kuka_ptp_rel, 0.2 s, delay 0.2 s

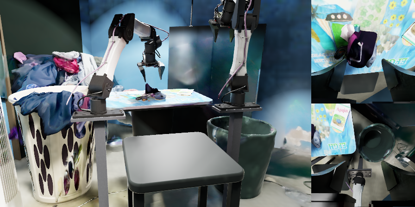R joints -12 84 111 -88 -5 -9, 269 -357 324, 49 -1 -87, -3 -100 0, 87. L joints -39 126 115 -63 -6 -41, 361 15 109, 27 -9 -96, 4 -99 10, 87. Camera -937 274 286, 95 -20 -24, -21 -98 0

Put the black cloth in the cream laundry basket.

L: PTP_REL {A1 -0.10, A2 4.36, A3 1.22, A4 0.01, A5 -0.14, A6 -0.32}
